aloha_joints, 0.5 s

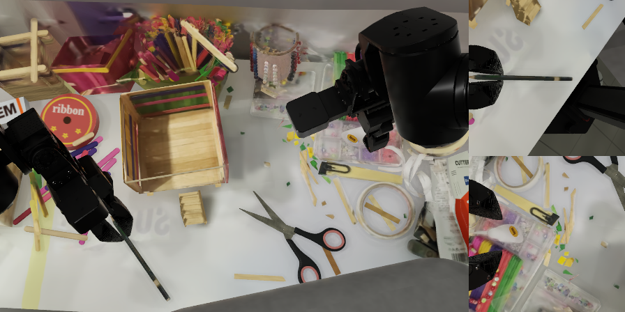R joints -97 -26 128 -98 -25 40 45, 450 -162 77, 5 -11 -99, 91 42 0, 45. L joints -14 48 -34 -84 -19 -35 -86, 257 234 17, -39 -33 -86, -65 76 0, 7. Camera 153 36 897, 28 2 -96, 6 -100 0
[-0.242, 0.831, -0.585, -1.461, -0.334, -0.613, -1.507, 0.07, -1.698, -0.460, 2.242, -1.716, -0.433, 0.706, 0.786, 0.49]

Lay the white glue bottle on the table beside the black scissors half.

[-0.244, 0.875, -0.602, -1.512, -0.295, -0.583, -1.503, 0.24, -1.603, -0.421, 2.235, -1.634, -0.440, 0.730, 0.736, 0.50]
